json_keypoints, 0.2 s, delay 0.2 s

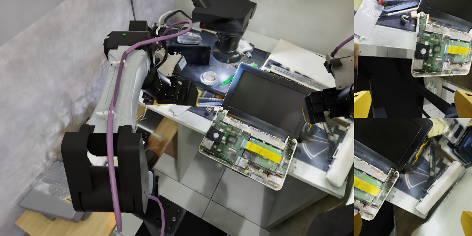R 343 -152 408, 43 2 -90, 51 -83 23, 93. L 231 194 347, 39 -38 -84, 10 -89 44, 78. Camera -118 2 868, 48 27 -83, 49 -87 0
{"right": {"points": [291.8, -153.7, 516.0, 314.2, -105.1, 394.7, 372.2, -198.5, 420.5]}, "left": {"points": [184.4, 238.9, 447.6, 235.6, 150.0, 368.3, 225.9, 237.2, 324.8]}}

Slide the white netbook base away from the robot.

{"right": {"points": [336.7, -120.0, 485.2, 344.5, -88.4, 356.6, 430.5, -150.0, 396.4]}, "left": {"points": [162.2, 246.1, 383.5, 215.2, 139.9, 335.2, 210.6, 204.2, 272.4]}}
